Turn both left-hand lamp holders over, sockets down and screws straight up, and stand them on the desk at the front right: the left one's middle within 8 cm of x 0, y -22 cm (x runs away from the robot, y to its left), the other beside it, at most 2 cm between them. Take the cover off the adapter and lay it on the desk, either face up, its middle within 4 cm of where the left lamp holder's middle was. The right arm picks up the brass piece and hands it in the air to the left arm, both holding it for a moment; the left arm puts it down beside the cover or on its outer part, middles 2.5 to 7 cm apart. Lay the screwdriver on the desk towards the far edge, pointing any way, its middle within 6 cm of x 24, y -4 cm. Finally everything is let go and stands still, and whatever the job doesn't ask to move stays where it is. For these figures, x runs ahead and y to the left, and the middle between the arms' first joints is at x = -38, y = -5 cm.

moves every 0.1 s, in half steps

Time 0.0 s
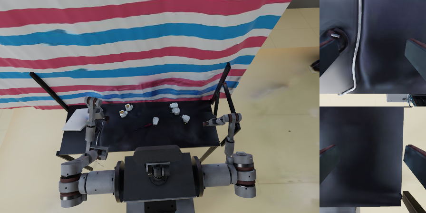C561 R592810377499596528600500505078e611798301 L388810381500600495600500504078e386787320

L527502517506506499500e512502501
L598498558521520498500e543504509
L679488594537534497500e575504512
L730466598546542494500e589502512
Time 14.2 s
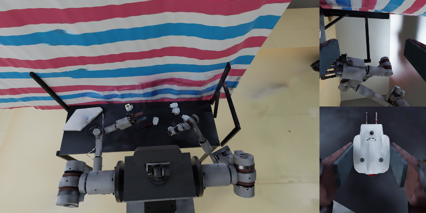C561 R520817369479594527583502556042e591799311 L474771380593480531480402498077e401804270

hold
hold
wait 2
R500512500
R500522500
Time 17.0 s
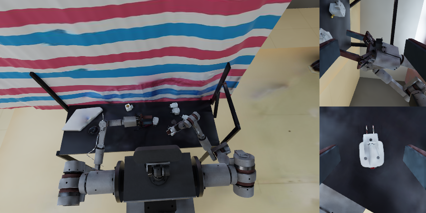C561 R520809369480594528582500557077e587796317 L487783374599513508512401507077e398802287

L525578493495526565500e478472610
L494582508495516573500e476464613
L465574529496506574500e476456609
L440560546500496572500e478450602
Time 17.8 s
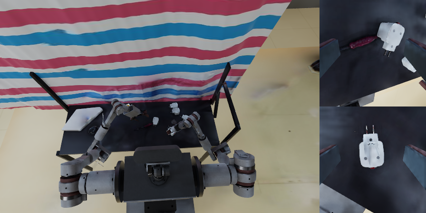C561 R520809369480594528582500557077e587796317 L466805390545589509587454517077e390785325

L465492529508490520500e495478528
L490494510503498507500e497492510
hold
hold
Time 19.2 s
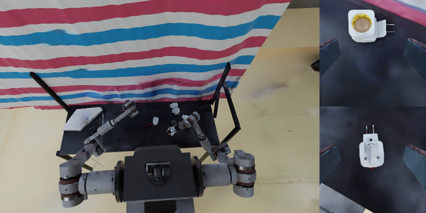C561 R520809369480594528582500557077e587796317 L436814418485590542592496540077e385776335

L461494534515492520500e495488511
L488496513505498506500e498496503
hold
hold
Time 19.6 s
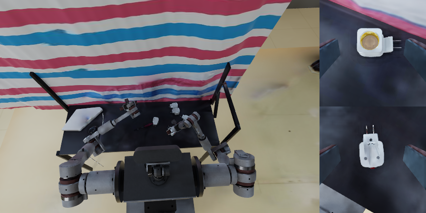C561 R520809369480594528582500557077e587796317 L433813421480587546591499542077e385775336

hold
hold
L495510504500500500488
L491522506500500500488
L492520504500500500492e510520480
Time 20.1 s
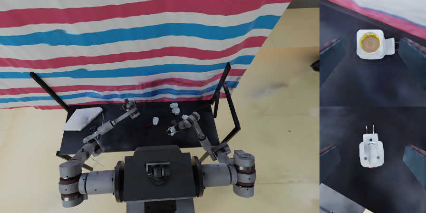C561 R520809369480594528582500557077e587796317 L433815422480586546591499542066e384775336

L495516504500500500489e517524480
L498516506500500500490
L498516506500500500493
L498514506
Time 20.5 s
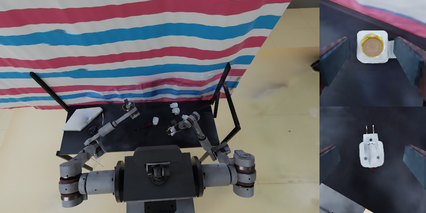C561 R520809369480594528582500557077e587796317 L431819423479586546591500542055e386778333

L498508503500500500460e511510491
L499502502500500500460e511510491
L501502498498500499460
L501500498500500500464
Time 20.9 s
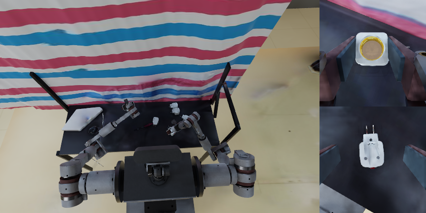C561 R520809369480594528582500557077e587796317 L431820424479586546591499542037e387780332

L500500500500500500464
L500500500500500500464
L501464496
L501428488
L503416492
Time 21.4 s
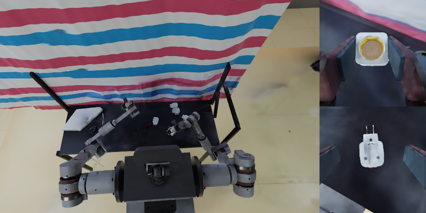C561 R520809369480594528582500557077e587796317 L431813422479586546591500542037e387778333

L503416492
L502450497
L503486502
Le508504496
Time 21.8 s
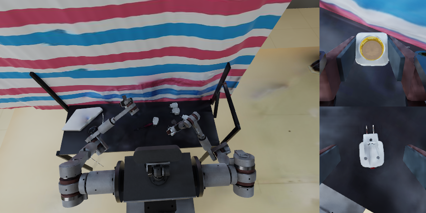C561 R520809369480594528582500557077e587796317 L431802421479586546591500542037e389775337

hold
hold
hold
hold
L508504499497504498490e501502498
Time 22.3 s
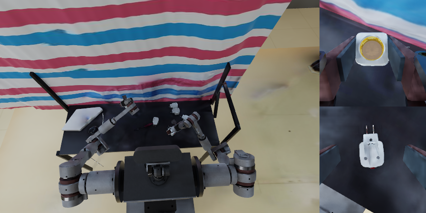C561 R520809369480594528582500557077e587796317 L431802421480586546591499541037e389776336

L535514493494516491490e500508493
L568520485492530480490e498516482
L599522472489542470490e499524474
L620512463492550463490e501528468
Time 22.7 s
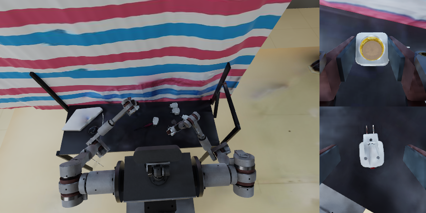C561 R520809369480594528582500557077e587796317 L449806417508590542598485516037e389779333

L636490455498554454490e500532463
L643466445503556448490e502532460
L638438441510552445490e503532458
L624410441515546444490e501532457
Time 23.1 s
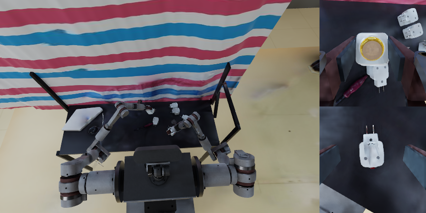C561 R520809369480594528582500557077e587796317 L480796405558575532582448474036e389786324

L600390443522540445490e501530457
L575380450524532446490e501528457
L549386459524524453490e502524462
L529398469521514461490e502518467
